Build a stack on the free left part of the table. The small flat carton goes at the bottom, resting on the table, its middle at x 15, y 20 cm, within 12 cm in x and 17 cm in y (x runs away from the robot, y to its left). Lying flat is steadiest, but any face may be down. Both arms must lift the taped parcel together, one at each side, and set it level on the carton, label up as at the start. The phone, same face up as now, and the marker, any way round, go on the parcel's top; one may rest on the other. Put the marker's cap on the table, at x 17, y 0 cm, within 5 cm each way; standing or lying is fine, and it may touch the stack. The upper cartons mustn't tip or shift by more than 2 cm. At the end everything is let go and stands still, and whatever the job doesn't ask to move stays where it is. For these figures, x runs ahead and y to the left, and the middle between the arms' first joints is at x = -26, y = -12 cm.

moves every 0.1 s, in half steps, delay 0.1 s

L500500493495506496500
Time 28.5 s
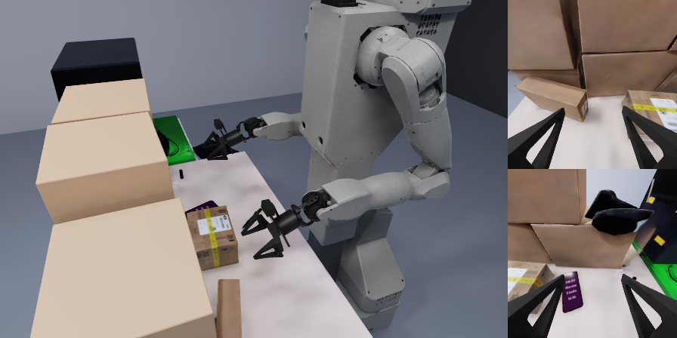C534 R452666521412535469466499594089e604657568 L497668401414536464462501593089e643657464

R502494499 L500496486492512491500
R502494499 L500496477484526482500
L499492468479528482500
L499490468482522486500
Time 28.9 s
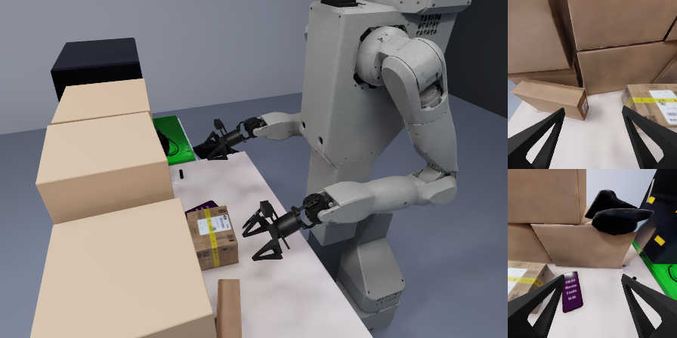C534 R452666521412535469466499594089e604657568 L497669399413541474475509596089e645656454

L498490463478528481500
L498494463475536475500
L497496457470544471500e510460317
L498492444464550466500e506442291
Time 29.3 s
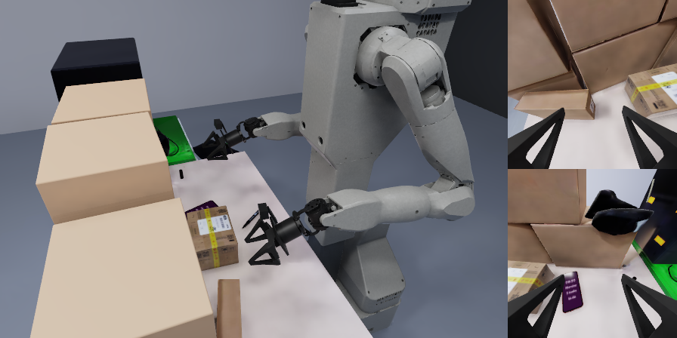C534 R452666521412535469466499594089e604657568 L497669395414548484494522597089e648654434

L497496438462554462500e496426276
L497496431459560457500e485406262
L496496425455564455500e473386250
L496498418452570450500e459366242
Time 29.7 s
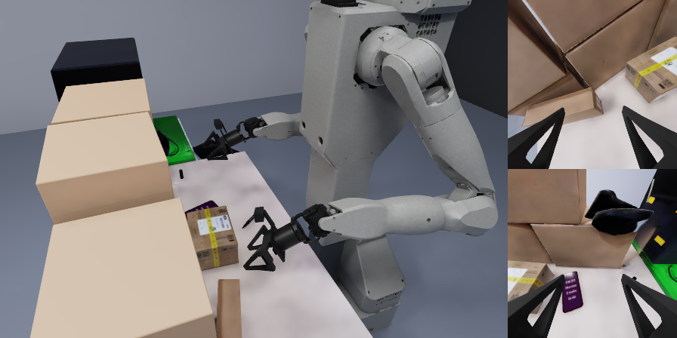C534 R452666521412535469466499594089e604657568 L496669390418557494516533593089e648647412

L494500412448574447500e445348239
L495502406447576446500e434336247
L497498408450566451500e436350281
L496500399448570447500e423340286
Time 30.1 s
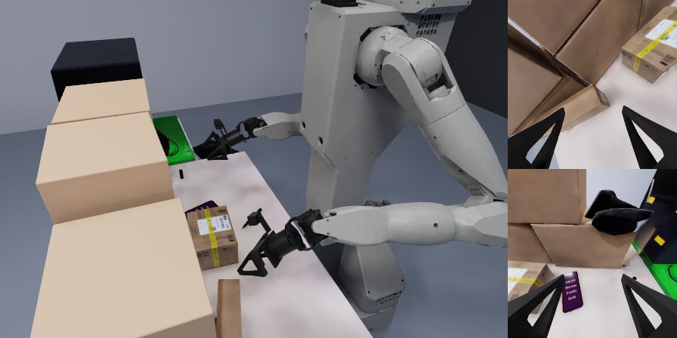C534 R452666521412535469466499594089e604657568 L495671386426567503540540583089e644638392

L495500394447570449500e413340300
L498498400452562454500e421356332
L496496396452558454500e418366353
L498492402457548461500e427388383
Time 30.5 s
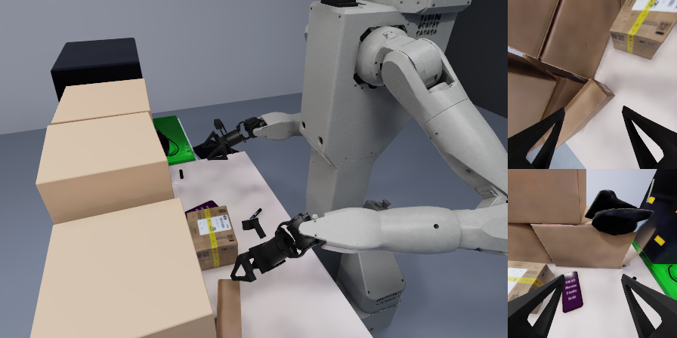C534 R452666521412535469466499594089e604657568 L494673380439579509565543563089e636626374

L494488407462546465500e430406407
L491484418468536475500e443432435
L487488430472532478500e444452452
L488488446478524483500e455472469
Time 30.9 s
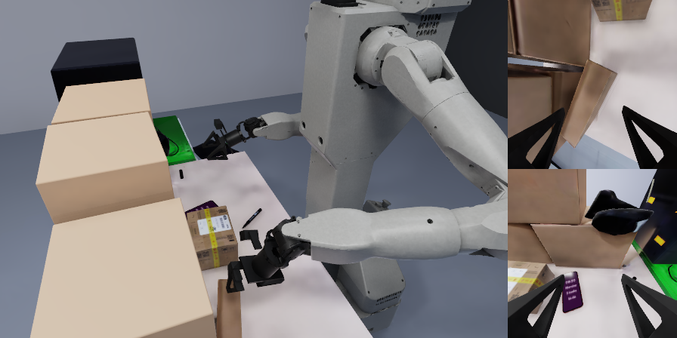C534 R452666521412535469466499594089e604657568 L495674369456590506584539538089e627615362

L483490458480526484500e452486480
L483490468485520488500
L482492467485520488500
L483496466482524486500
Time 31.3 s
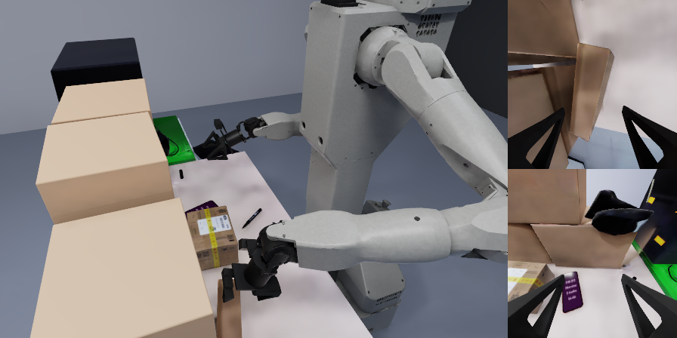C534 R452666521412535469466499594089e604657568 L494675363468595503593531519089e619612359

L481494469484520489500
L481490481490514492500
L487492491495506496500
L492492495
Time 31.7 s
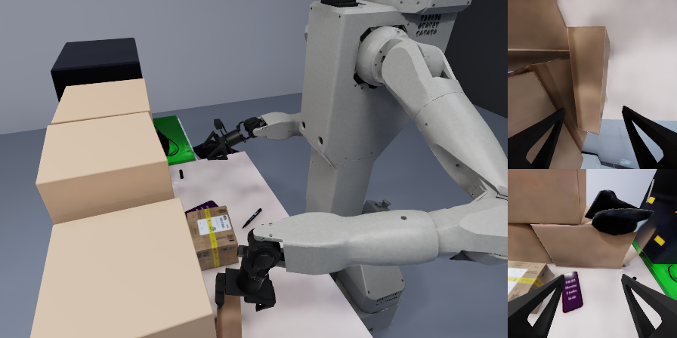C534 R452666521412535469466499594089e604657568 L492676358475597499596525507089e614613358

L496494500
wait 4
L494506499
L491518496
L486536500
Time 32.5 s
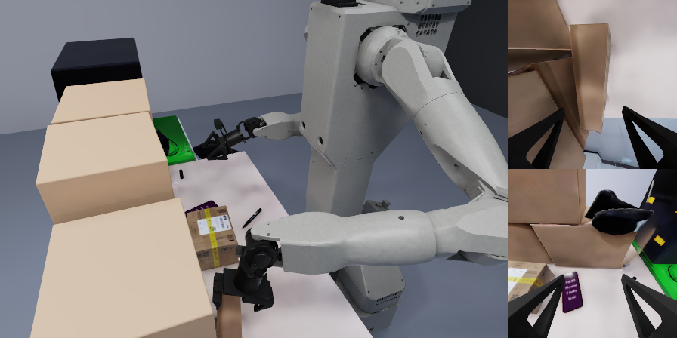C534 R452666521412535469466499594089e604657568 L491676358475597498596526507089e613614359

L484550501
L487558501
L489560502
L503550501
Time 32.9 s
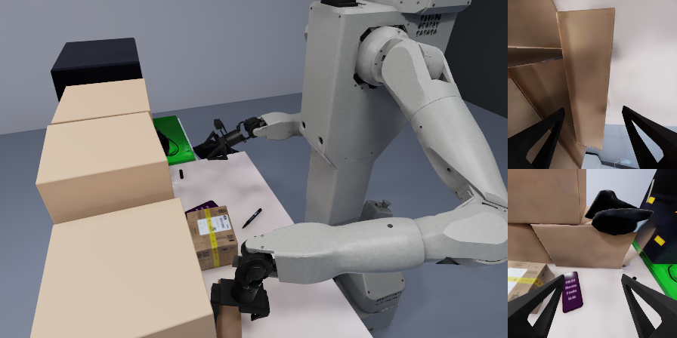C534 R452666521412535469466499594089e604657568 L489687358475597498597525507089e611618361

L514540503
L525524503
L532512501
L532506499
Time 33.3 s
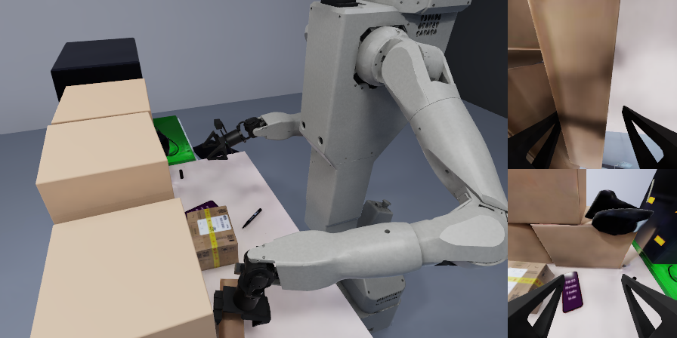C534 R452666521412535469466499594089e604657568 L492693359475597499597525507089e612620362

L523502500
L512502500
L504502500
hold
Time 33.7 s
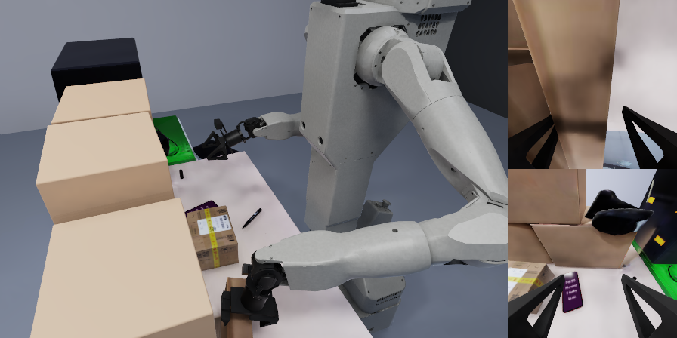C534 R452666521412535469466499594089e604657568 L495693359475597498597525506089e615618362

hold
L501500502501500502460
L501500502501500502460
L503502501500500500460
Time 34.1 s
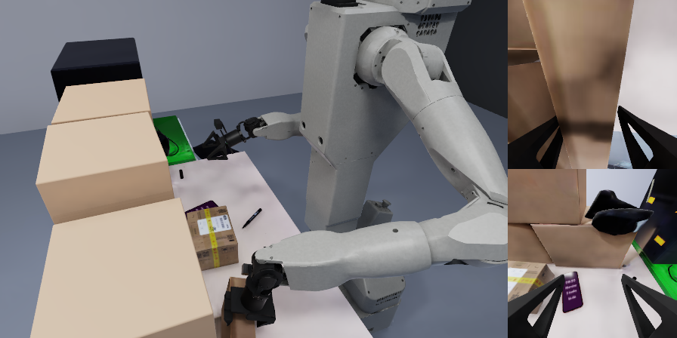C534 R452666521412535469466499594089e604657568 L495693359475597499597525506058e615618362

L502502499500500500460
L502502499500500500460
L500500500500500500460
L508496502500498507490
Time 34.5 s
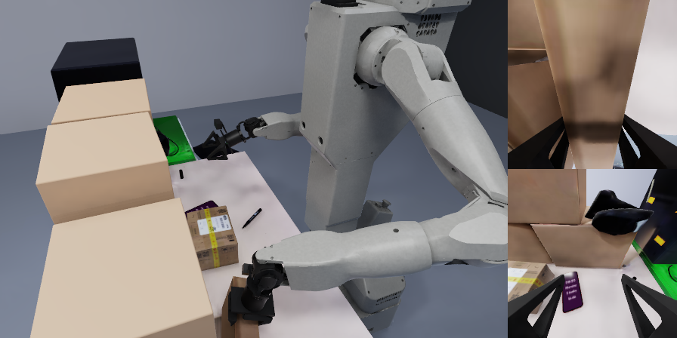C534 R452666521412535469466499594089e604657568 L495693359475597499597525506058e617617361

L515490502498498515490
L526492512497496521490
L523490514497496518490
L523492521498496520490
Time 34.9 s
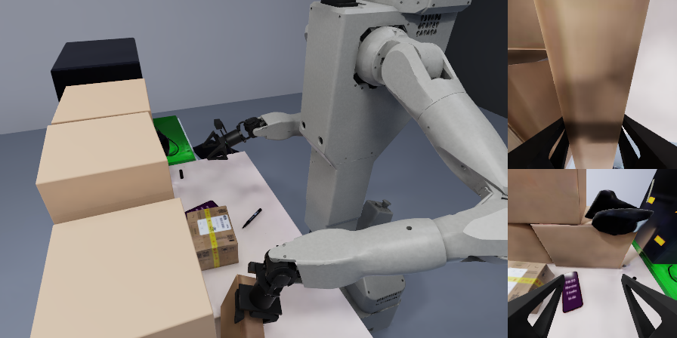C534 R452666521412535469466499594089e604657568 L499692360463593496592537509058e624614361

L518492522498496520490
L517496534496492524490
L517506539497490518490
L516510556498488523490
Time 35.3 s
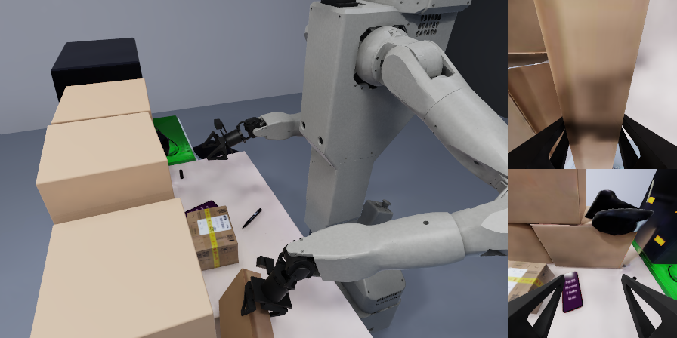C534 R452666521412535469466499594089e604657568 L502691365450586491585551513058e632610361

L511508547497488521490
L510510565495484529490
L513516581492480536490
L520524592490482544490
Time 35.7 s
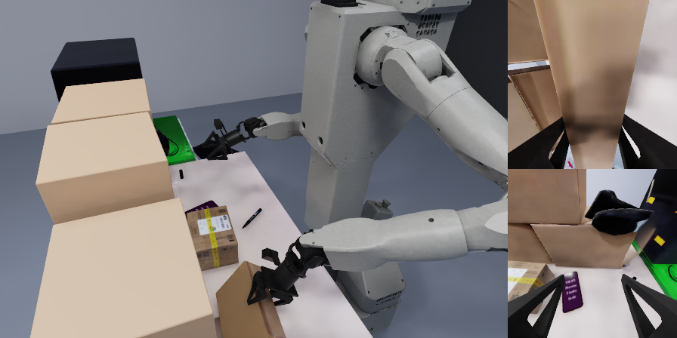C534 R452666521412535469466499594089e604657568 L503692375435573479570568519058e640615368

L530538592490486544490
L534546561490490537490
L527546532491496531490
L515532509492498524490
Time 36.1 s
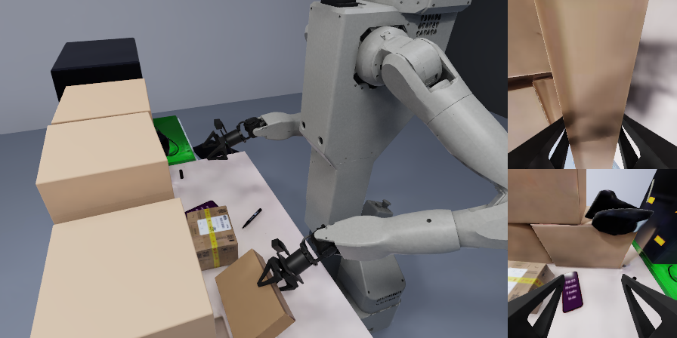C534 R452666521412535469466499594089e604657568 L510701391419552472549585519057e649626381

L507520493491498520490
L505518497496498512490
L503512501496500512490
L500504500497500507490
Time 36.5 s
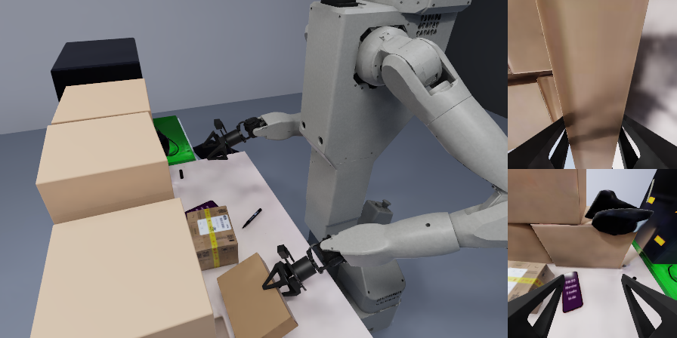C534 R452666521412535469466499594089e604657568 L511704389415542469540591515057e652630387

hold
hold
hold
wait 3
R499504494503494501460 L501504502500500500534
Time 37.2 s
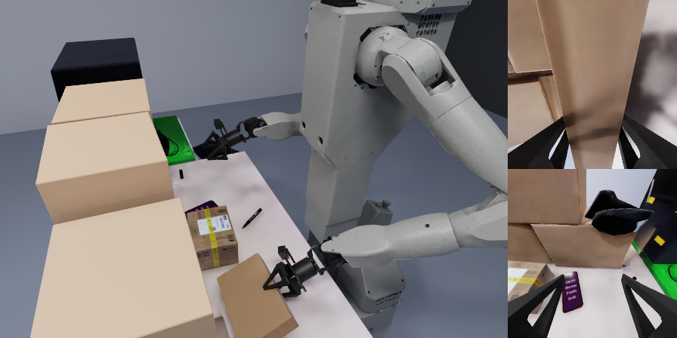C534 R452666521412535469466499594089e603657569 L511705389414541469538591514057e652631389

R499508487506488499460 L504510502500500500534
R499514479511480498465 L509518504500500500530
R499516475514474500486 L513524506500500500510
R500522467519468500500 L525520510
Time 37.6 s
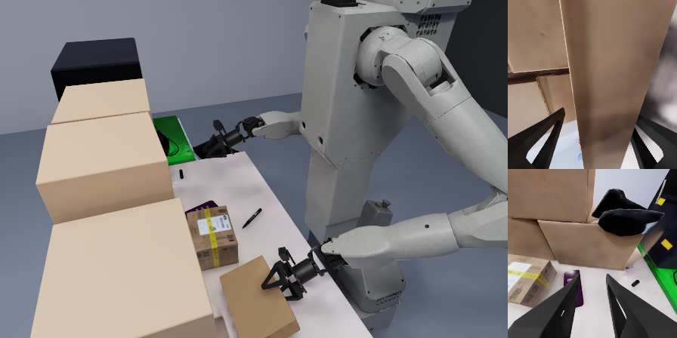C534 R452667517416537460455495589039e599657576 L512707389415541468539591514089e653631389

R498526466521464499500 L537518517
R496526463522462498500 L549512521
R494526464523462500500 L554506523
R494524464522460501500 L555490524505502497500
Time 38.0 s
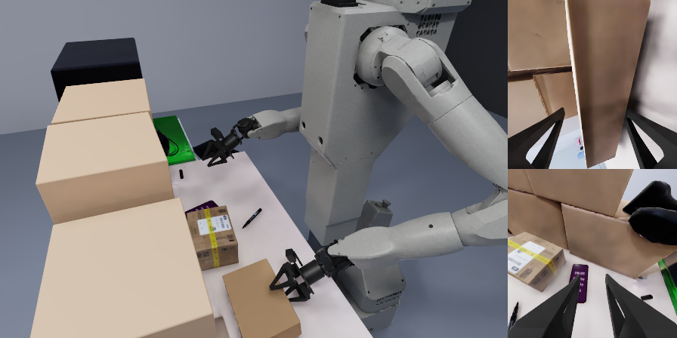C534 R453673508429544445433484573039e587656589 L520711393415542469539591514089e657628390

R494524464522460501500 L551472525508504495500
R492524468524462501500 L528434515515510486500
R492522465523462502500 L511410514521514480500
R492522465522462501500 L474400523528522473500
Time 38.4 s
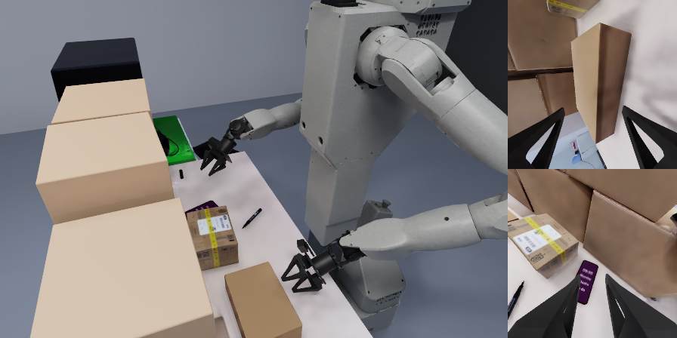C534 R454678499447554434416476548039e569654600 L527701396417551476546586521089e660618383

R490524466522462501500 L449404532535526469500e447420401
R487520468522462501500 L439440534531522474500e443466435
R483506485514478503500 L432464524518518484500e445508468
R481496500505494504500 L446486512512510493500
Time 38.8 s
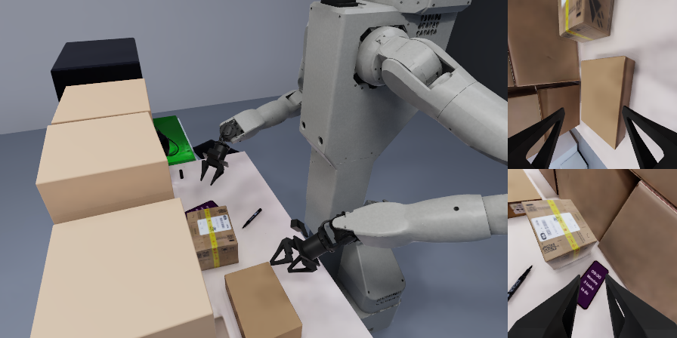C534 R454683492465564431407473523039e553652604 L516688401425566498563573527089e653609371

R494510490510486501500 L456502516515506490500
R504514483509484499500 L452504518515506486500
R495502489503492501500 L452496514511506491500
R480502494507486503500 L443490510511506495500
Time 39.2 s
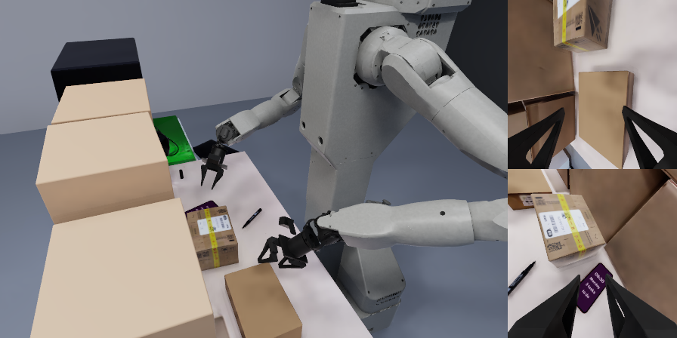C534 R454684490469566431405472516039e546650605 L510690405431572508571564529089e646616371

R497510488507484500500 L445498513515508490500
R493500493506492501500 L454500513512506493500
R488504489508486502500 L447494514512506493500
R499510484509484499500 L445498518516508488500
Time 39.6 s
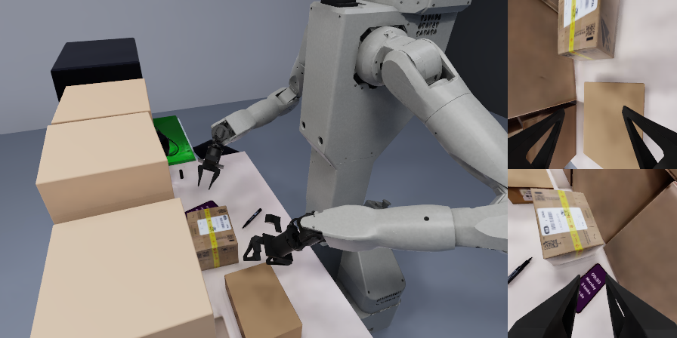C534 R454687488477570432404472504039e541649605 L501690407437576517577557530089e637622372

R489498490504494502500 L452498514514506492500
R484504493507488503500 L444492512513506494500
R498512489507486500500 L443500519516508488500
R495512477512480500500 L432502519517510485500
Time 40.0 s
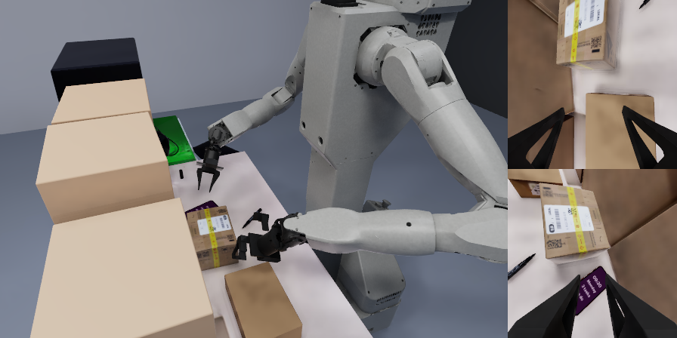C534 R455689484485573434404473493039e535648603 L494692410447580528584545530089e627629374

R486504490508488502500 L422490523517510489500
R488500481507484503500 L422490525520510487500
R491502494504492502500 L440492517514506492500
R494508490507488500500 L439494519514508492500
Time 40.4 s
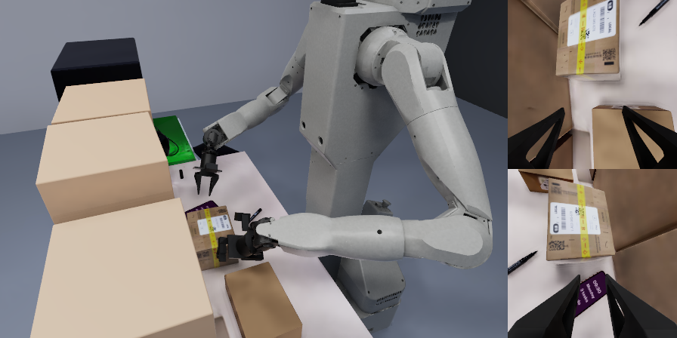C534 R454690481490576436405473483039e528647601 L480692414455580540589535530089e613636376

R496506490504490500500 L461498520512508493500
R494504490504490500500 L459500509512504493500
R494502490506490501500 L461496513510504494500
R495500492504494502500 L473494510507504496500
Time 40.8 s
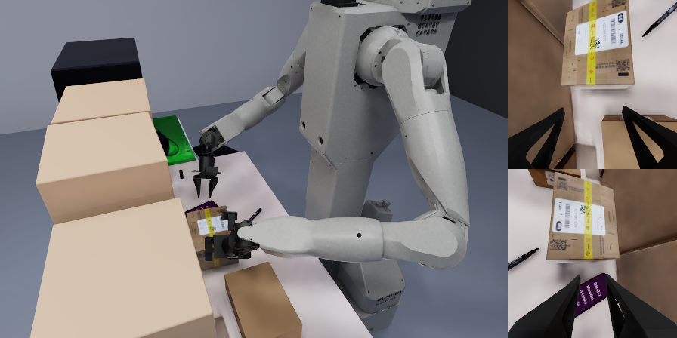C534 R454691480495579439407474475039e525647599 L474693416463580548592527528089e603639379

R493498497 L483492506
L499498506
L503502505
L503500505
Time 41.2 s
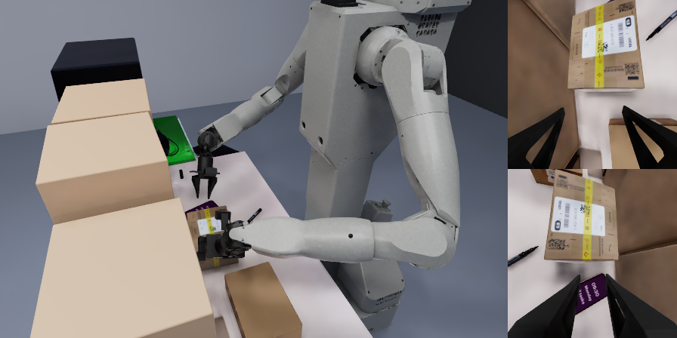C534 R454691479495579439407474474039e523646598 L471692417462579548592527528089e600640380

L503500505
L502502503
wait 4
R502512499 L499510503500500500491
R502522496 L499520506500500500491
R506542494 L499540510500500500495
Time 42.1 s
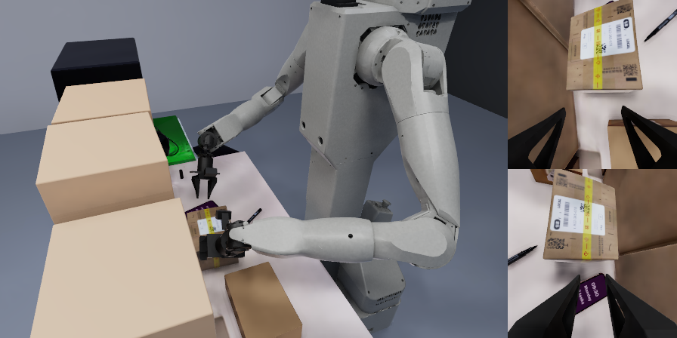C534 R453693480494579439407473474039e524647598 L472693418463579549593526527080e600641380

R510554489 L499558510
R515566486 L498568515
R515570486 L498572520
R512546478 L493548526
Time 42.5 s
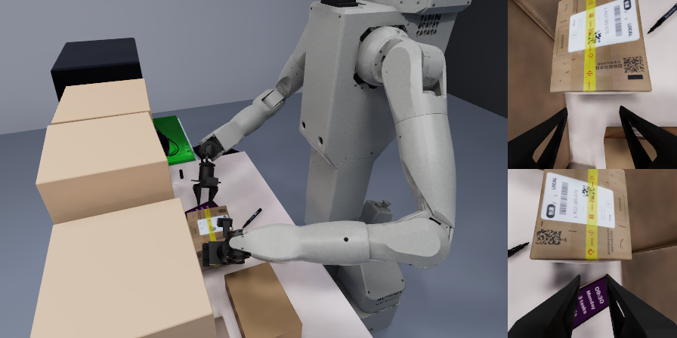C534 R454705478494579439407473474039e526649595 L472705420464579550593526527080e599643384

R514524470 L489526531500500500500
R510506468 L486508527
R507498470 L484500524
R501494478 L486496516
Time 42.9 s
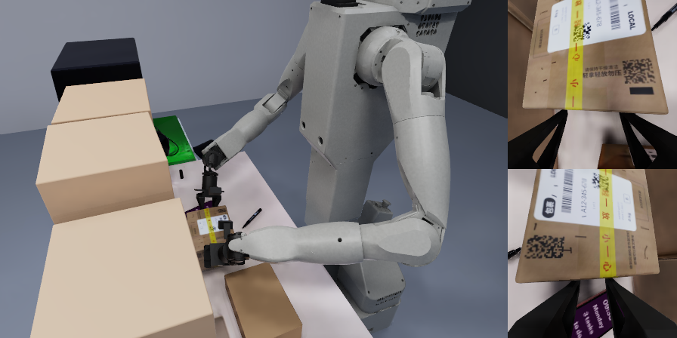C534 R456709474494580440407473474039e527652591 L472709425465580549593524526080e597646387

R503494479 L486496516
R507492484 L490492514
R508488486 L490488511
R508472486 L492474510
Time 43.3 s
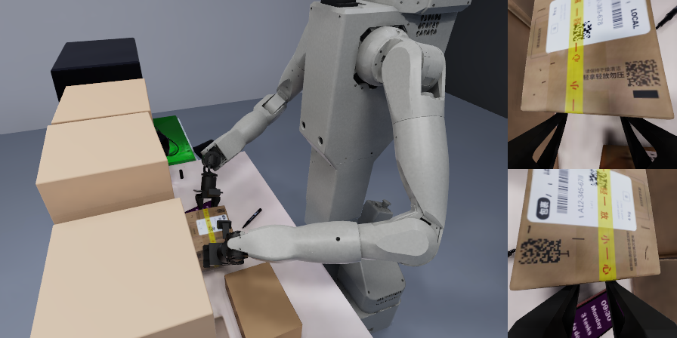C534 R456709474493580441407474475039e527652591 L471710425465580548593524527080e597646387

R506458487 L492458510
R506436487 L492434510
R503420486 L490422511
R502416485 L490416511503502505500
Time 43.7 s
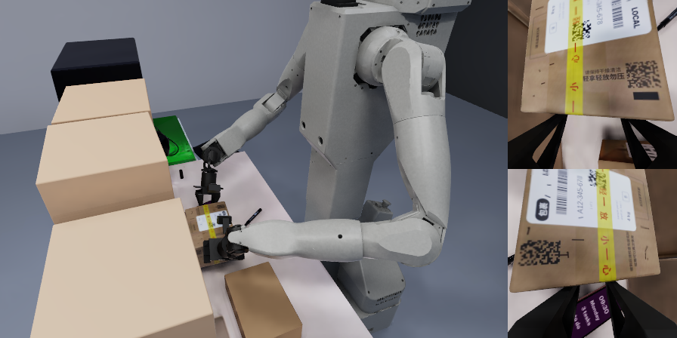C534 R456701474493581442407474475039e525651592 L472702426466581548593523527080e597645385

R502420485 L490420511503502505500
R508442486 L492442510
R509462487 L493460511
R510480489 L494478513
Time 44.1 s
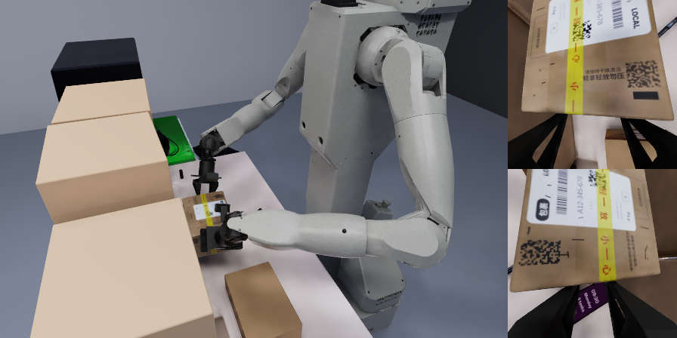C534 R455691474492580441407473475039e523649593 L471691425465581548593525527080e597642382

R510486489 L496484512
R509488487 L493486511
R509488487 L493486511
R508490490 L493486511
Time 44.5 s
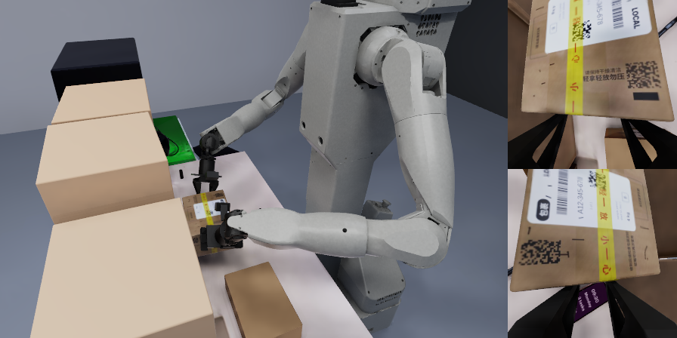C534 R455690473493580441407473475039e523649594 L471691425465581548593525527080e597642382

R508494490 L493486511
R507498493 L494488513
R507498493 L496490512
R507500493 L496492512
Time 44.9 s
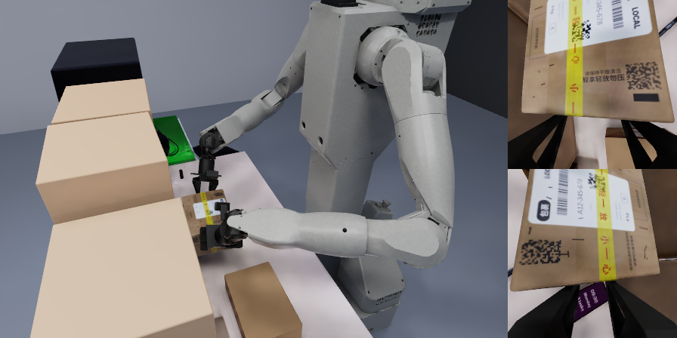C534 R455689473493580440407473475039e523649593 L471690425465581548593525527080e598642381

R507500493 L496492512
R508500495 L496492512
R508500495 L497492511
R508500495 L497494511
R508500495 L497494511
R510500494 L497494511
R508500495 L497494511
R508500495 L497494511
R510500494 L497494511
R518500479 L505494497
R526500467 L515492483
R546498438 L538496455
R560496415 L554500436501498502500
R573494398498494497500 L567504418
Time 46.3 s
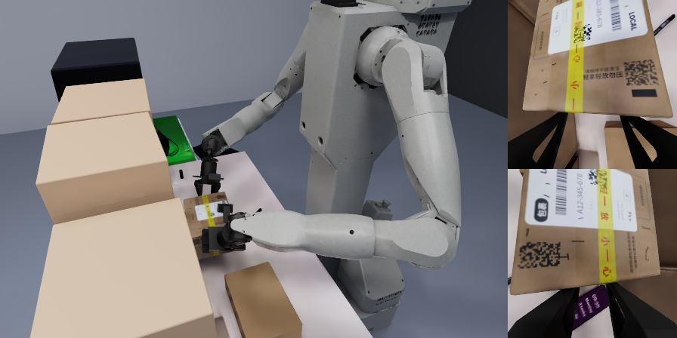C534 R460690465492580441407473476039e523651588 L476688417464580549593526527080e604638378

R574492392496494498500 L568504413500496500500
R571490392496494498500 L568502413
R571490394497494499500 L568502413501496502500
R572492393497494499500 L568502413
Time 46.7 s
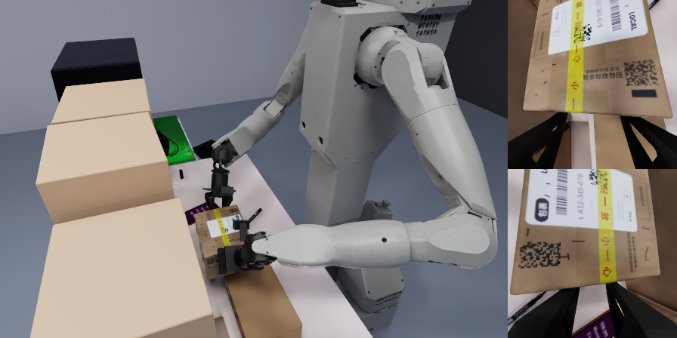C534 R473689446494581441407474474039e524656575 L489688398464580548593525528080e616628370

R571492392496494498500 L569502414501496502500
R574494392496494498500 L571504413
R574492392497494499500 L568502413500496500500
R572490396497494499500e533518409 L566504416e548446479
